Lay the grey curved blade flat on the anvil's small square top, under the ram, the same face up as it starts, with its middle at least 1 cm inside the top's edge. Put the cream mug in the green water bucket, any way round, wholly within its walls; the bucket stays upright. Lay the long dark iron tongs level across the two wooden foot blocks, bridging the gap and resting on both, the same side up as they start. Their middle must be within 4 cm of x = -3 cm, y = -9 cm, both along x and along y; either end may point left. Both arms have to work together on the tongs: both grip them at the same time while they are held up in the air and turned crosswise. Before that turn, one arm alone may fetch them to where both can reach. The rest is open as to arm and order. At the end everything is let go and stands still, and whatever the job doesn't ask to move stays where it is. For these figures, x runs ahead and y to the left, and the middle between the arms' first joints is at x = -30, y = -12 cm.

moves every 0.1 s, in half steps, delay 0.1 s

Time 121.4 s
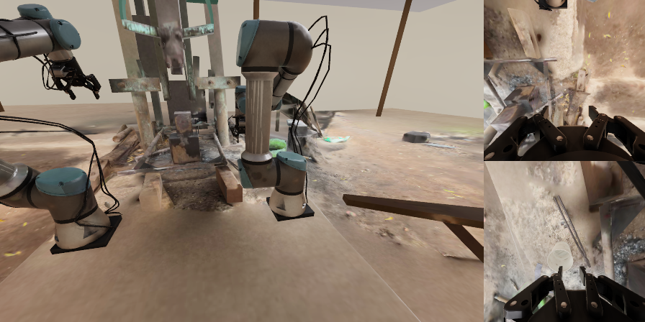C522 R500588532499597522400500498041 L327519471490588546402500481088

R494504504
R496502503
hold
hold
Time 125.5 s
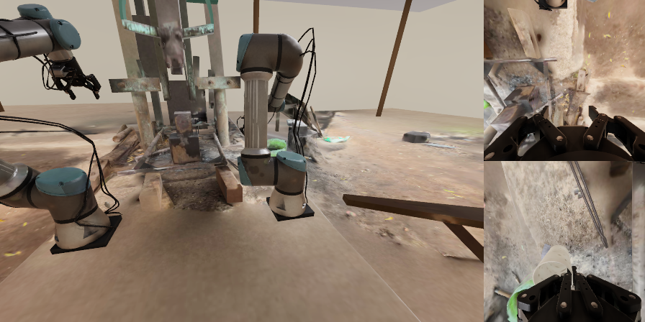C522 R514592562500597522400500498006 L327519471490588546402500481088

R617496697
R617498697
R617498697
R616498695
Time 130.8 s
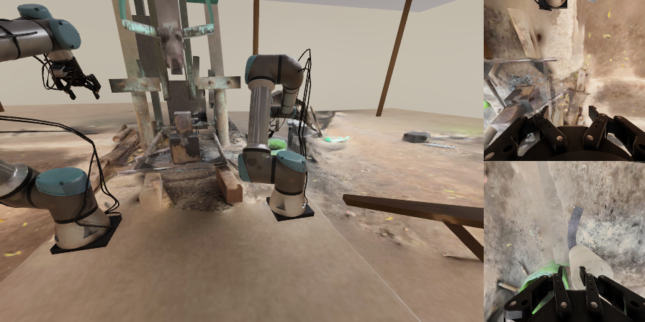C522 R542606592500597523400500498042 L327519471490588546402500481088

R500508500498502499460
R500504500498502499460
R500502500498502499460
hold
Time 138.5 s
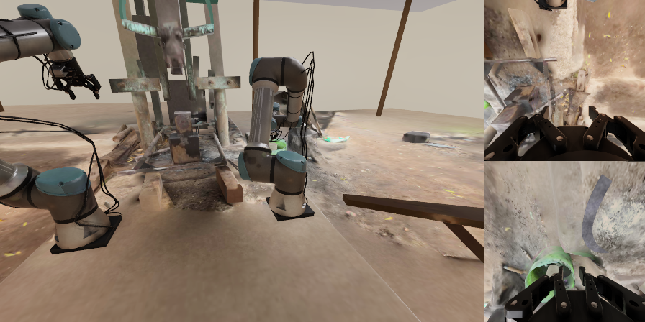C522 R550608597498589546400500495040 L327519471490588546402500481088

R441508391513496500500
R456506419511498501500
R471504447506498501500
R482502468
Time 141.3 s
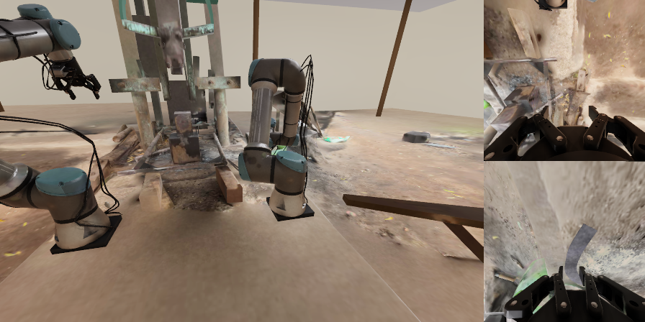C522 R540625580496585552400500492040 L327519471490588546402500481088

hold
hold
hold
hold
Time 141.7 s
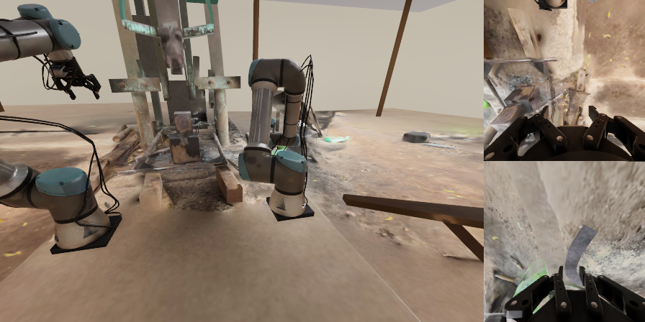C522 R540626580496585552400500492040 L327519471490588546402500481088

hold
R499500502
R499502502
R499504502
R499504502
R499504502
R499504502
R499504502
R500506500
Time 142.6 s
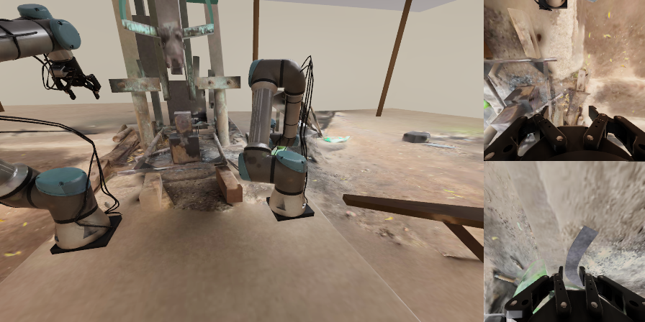C522 R540626580496585552400500492040 L327519471490588546402500481088

R500500500
hold
R500498500
R499496497
R498494499
R500492500
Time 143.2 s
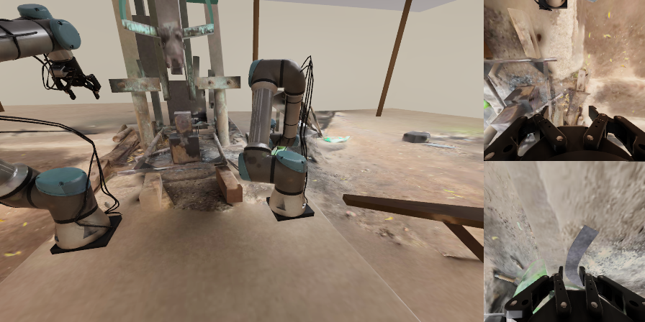C522 R540626580496585552400500492040 L327519471490588546402500481088

R500492500
R499494502
R499494502
R499496502
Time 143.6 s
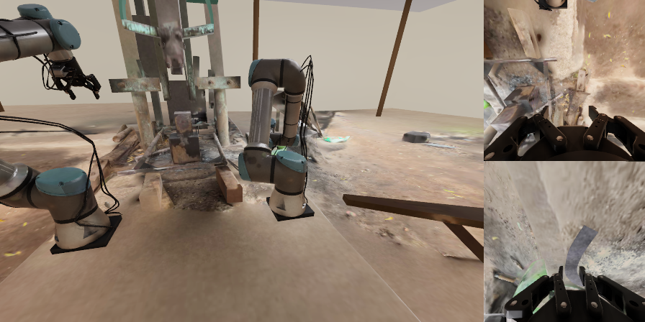C522 R540626580496585552400500492040 L327519471490588546402500481088

R501496503
R501496503
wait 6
R501502498
R501504498
R499506497
R499508497
R499510497
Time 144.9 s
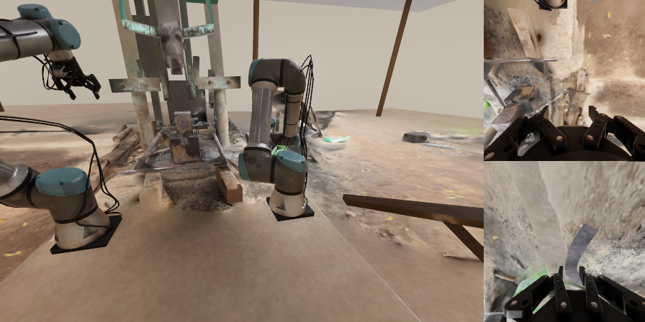C522 R540625580496585553400500492040 L327519471490588546402500481088

R499510497
R499508497
R499506497
R499504497
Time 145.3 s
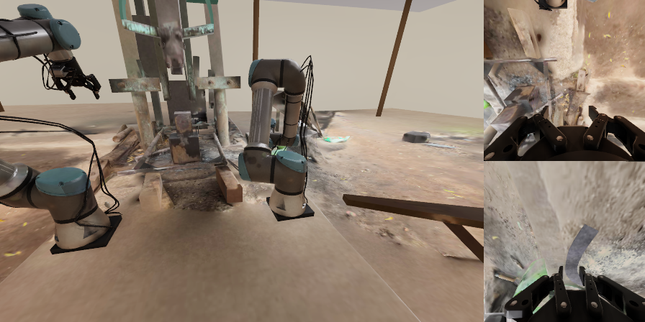C522 R540626580496585553400500492040 L327519471490588546402500481088

R499504497
hold
hold
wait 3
R500500500500500500460
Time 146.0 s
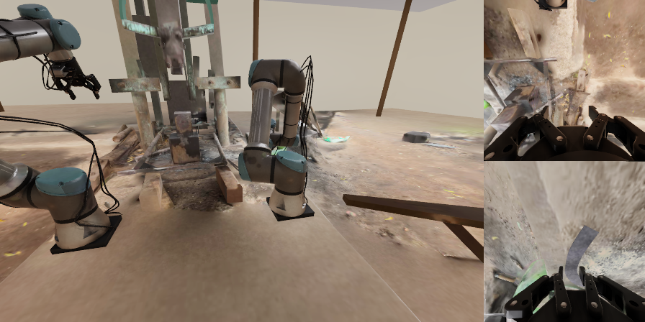C522 R540626580496585552400500492040 L327519471490588546402500481088

R500500500500500500460
R500500500500500500460
hold
R500502500500500500470
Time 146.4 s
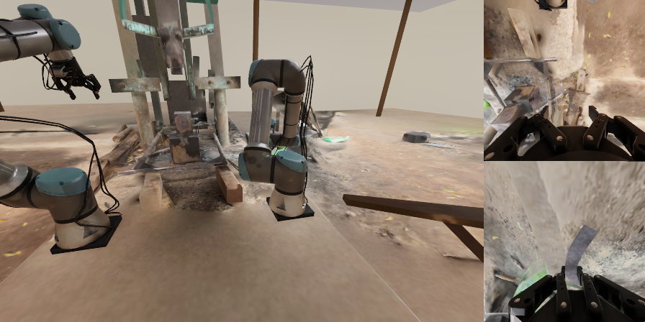C522 R540626580496585553400500492029 L327519471490588546402500481088

R500502500500500500470
R498502499500500500470
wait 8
R500496500
R501490503
R508470515
R515452528
R519406537
R522368540
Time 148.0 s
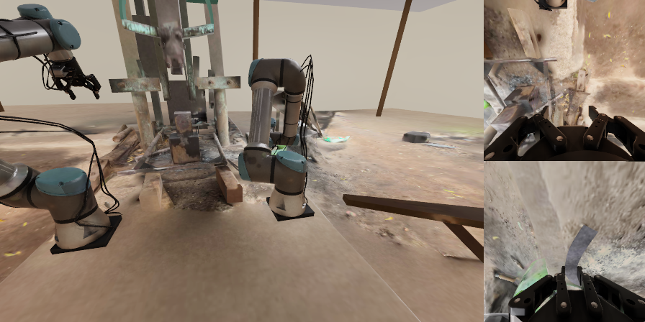C522 R541624581496585552400500492029 L327519471490588546402500481088

R518332532
R511306522
R490302506
R470304493
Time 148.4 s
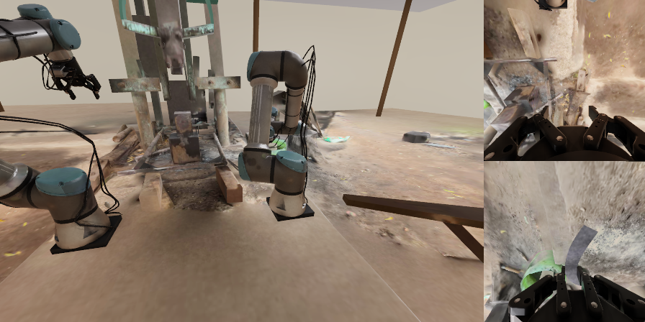C522 R543607585496585552400500492029 L327519471490588546402500481088

R428326474502498501490
R393348459
R358370443502496501490
R333386432
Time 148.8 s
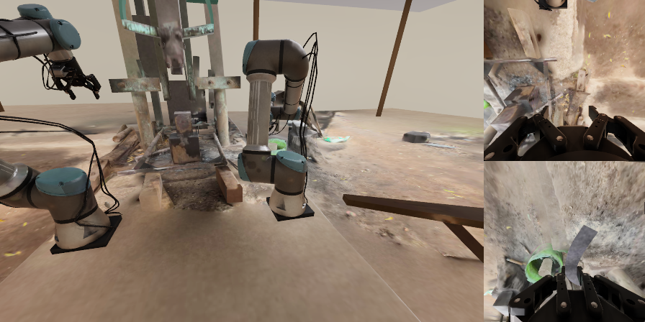C522 R536586582495585552400499492029 L327519471490588546402500481088

R317396426501494498490
R309404422
R305408420
R303406419503496499490
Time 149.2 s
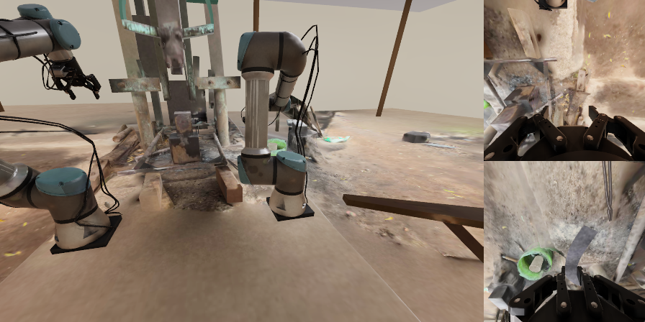C522 R514574574495585552401500490029 L327519471490588546402500481088

R301406418503496499490
R301406418502494501490
R301406418502494501490
R301406418
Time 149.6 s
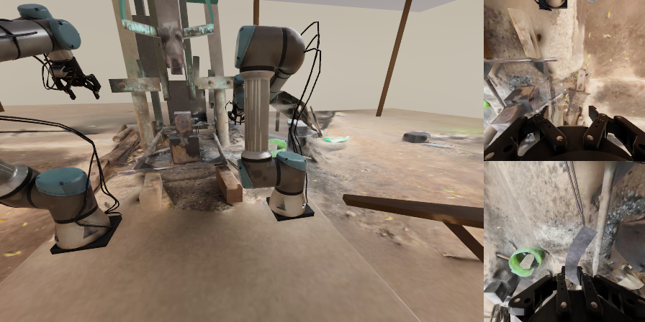C522 R490564564494585552401500488029 L327519471490588546402500481088

R301406420502494501490
R299406419
R300406417
R300408417502496501490
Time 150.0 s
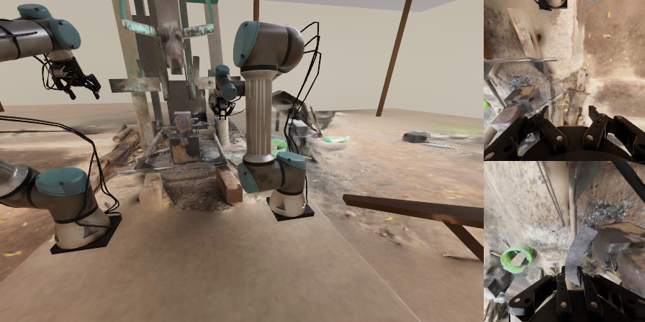C522 R466553554493585552401500486029 L327519471490588546402500481088

R300408417502494501490
R300408417
R308414428
R314420438502496501490
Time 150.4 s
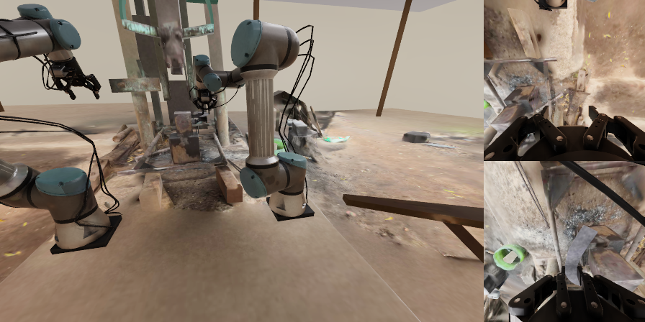C522 R442543544491585552401500484029 L327519471490588546402500481088

R335436467
R353448492500496500490
R383470534
R406488569
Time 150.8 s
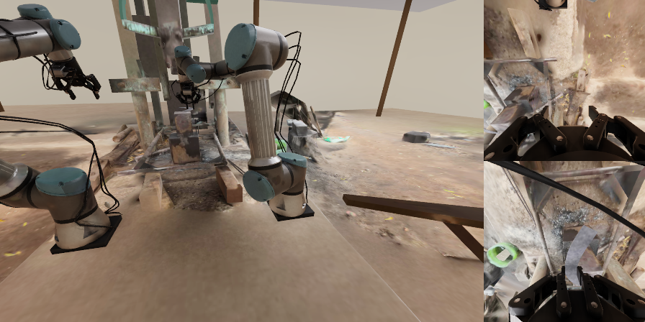C522 R422535540491585551402500482029 L327519471490588546402500481088

R431504604
R446516627
R461526633
R468530632
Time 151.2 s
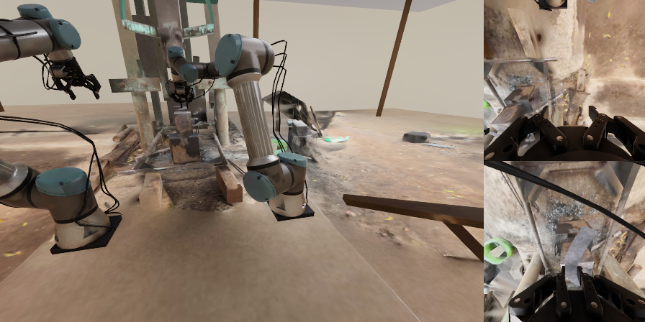C522 R412536550490585551402500481029 L327519471490588546402500481088

R479534602
R487534574
R491530547
R495526531
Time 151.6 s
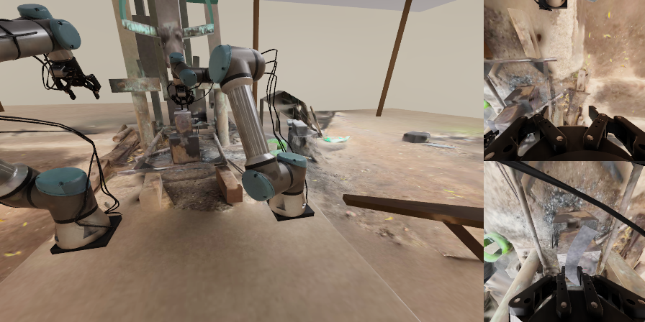C522 R409540563491586551402500481029 L327519471490588546402500481088

R496518521
R497512514
R498506508
R499502506
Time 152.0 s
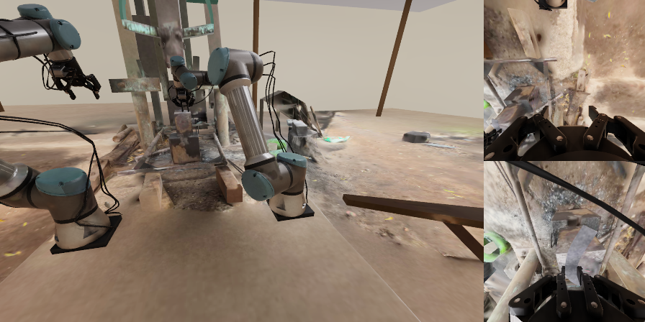C522 R409543566490585551402500481029 L327519471490588546402500481088

hold
hold
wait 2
R500496500502500501515
R500496500502500501515
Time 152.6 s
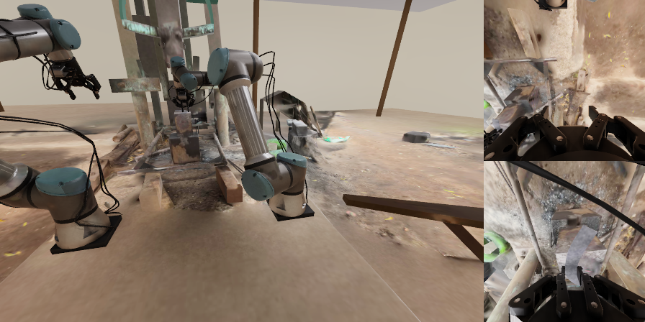C522 R409544566490585551402500481029 L327519471490588546402500481088

R500496500502500501515
R501496498500500500515
R501496498500500500510
hold
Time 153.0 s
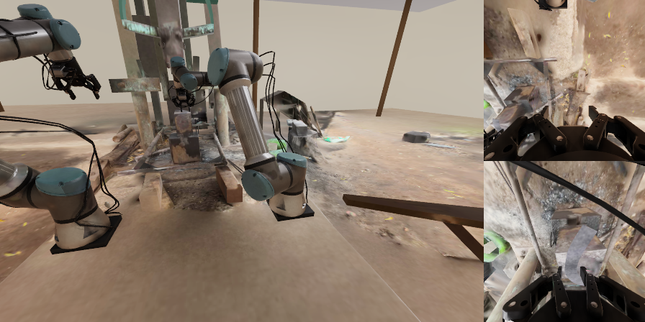C522 R409543567490585552402500481044 L327519471490588546402500481088

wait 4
R499492497
R500486496
R509468482
R518456469
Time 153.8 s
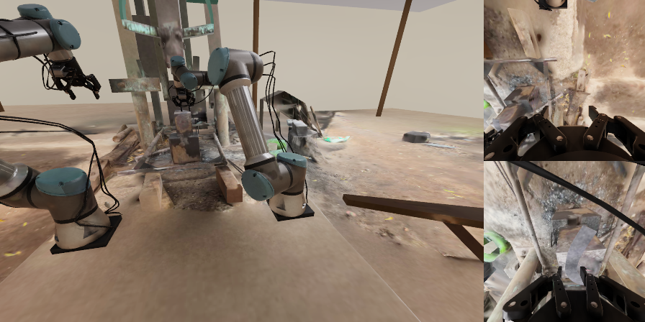C522 R409543566490585552402500481044 L327519471490588546402500481088

R560458436498504499500
R599468405496508498500
R634486384495510497500
R655500373492512498500
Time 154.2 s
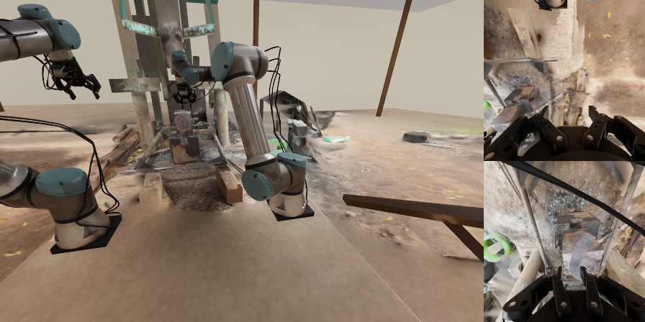C522 R415537559491585551402500483044 L327519471490588546402500481088

R663528379487508498500
R664552386483502498500
R659590404477494497500
R654618419473488495500
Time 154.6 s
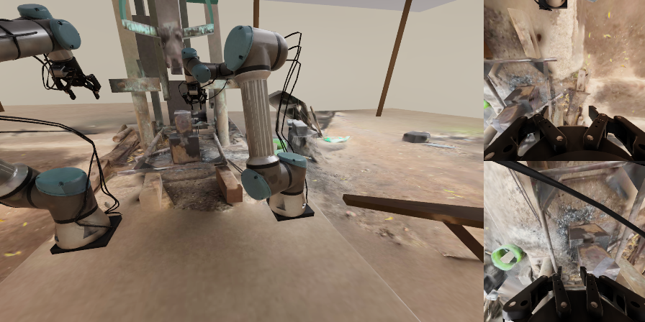C522 R434539545494588547401500486044 L327519471490588546402500481088

R647646436467482494500
R644666448465476493500
R641678453463474492500
R641684458462472492500
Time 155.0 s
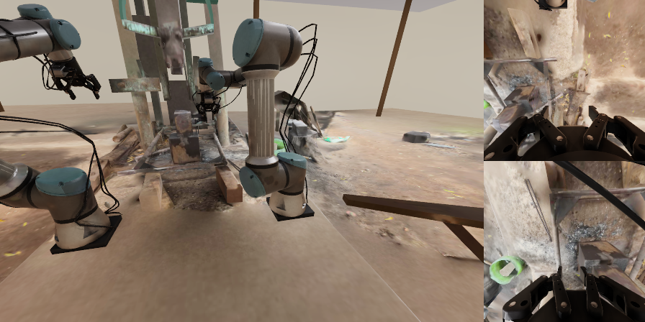C522 R452555537493593536402501479044 L327519471490588546402500481088

R640686460461472489500
R640686460461470489500
R635680461463472488500
R629676463463472488500
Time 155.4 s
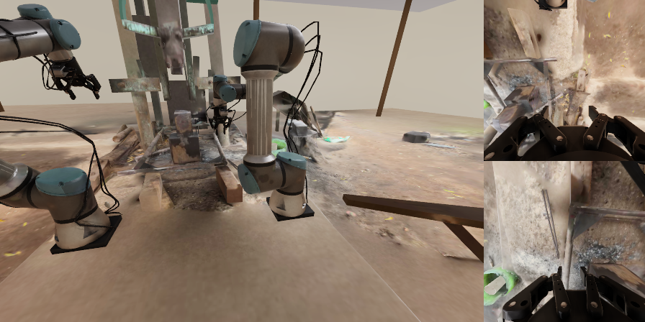C522 R469577532494598520405501468044 L327519471490588546402500481088

R611654467470476489500
R598634472471480490500
R574602478480484492500
R557578482485488494500
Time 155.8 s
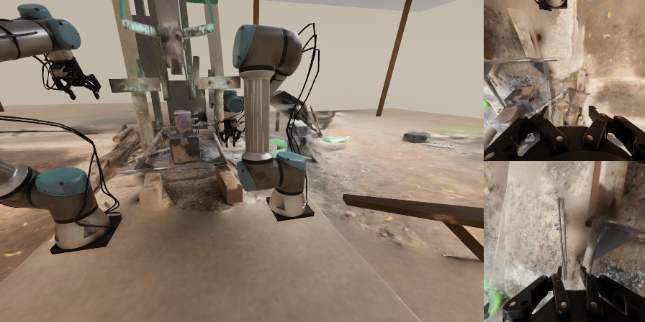C522 R483595528498600506409500458044 L327519471490588546402500481088

R536550487490492497500
R522532493495496497500
R512518495
R505512498
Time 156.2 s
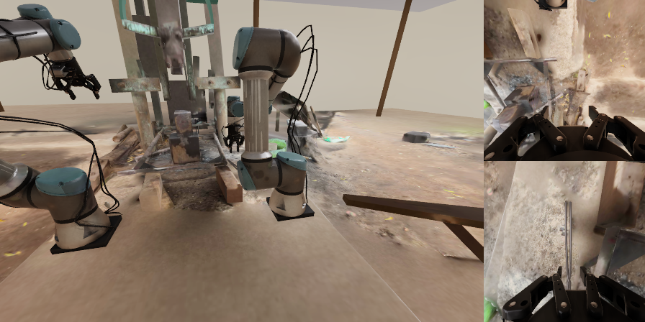C522 R488602527499600501411500454044 L327519471490588546402500481088

R504508497
R503506499
R501506498
hold
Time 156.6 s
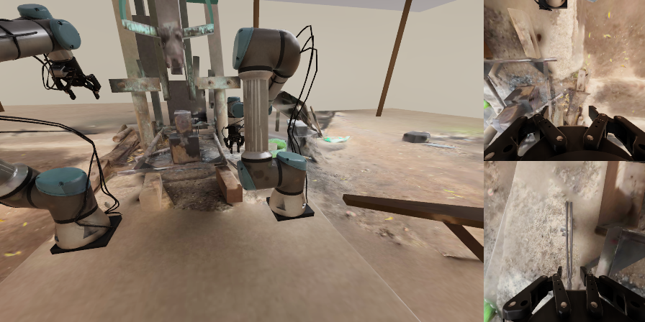C522 R489603527500600501411500454044 L327519471490588546402500481088

hold
hold
hold
hold
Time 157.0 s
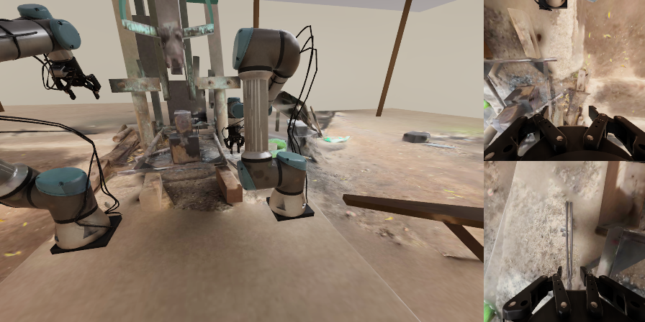C522 R489604527500600500411500454044 L327519471490588546402500481088

hold
R504508497500500500506
R505516494500500500506
R514544485500500500506
R523568478500500500506
R526590475
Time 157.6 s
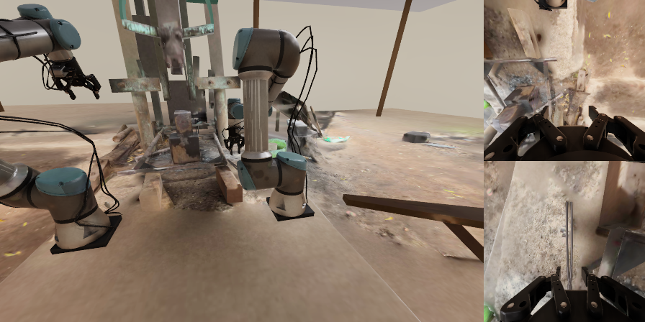C522 R490606526500600501411500454050 L327519471490588546402500481088

R527602473
R519598481
R514590487
R508574493
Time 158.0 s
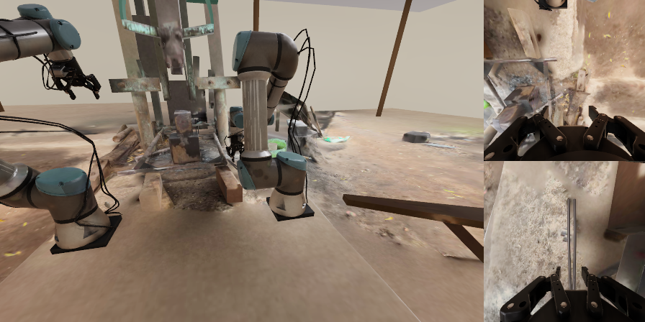C522 R492617523500600501411500454050 L327519471490588546402500481088

R505562496
R502546496
R501534498
R500522500
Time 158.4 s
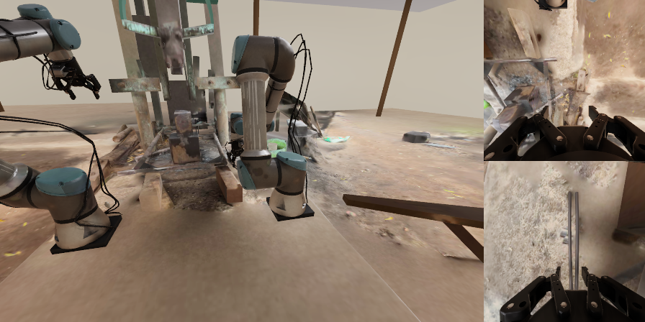C522 R493625522500600501411500454050 L327519471490588546402500481088

R500512500
R500506500500500500460
R500502500500500500460
R500500500500500500460
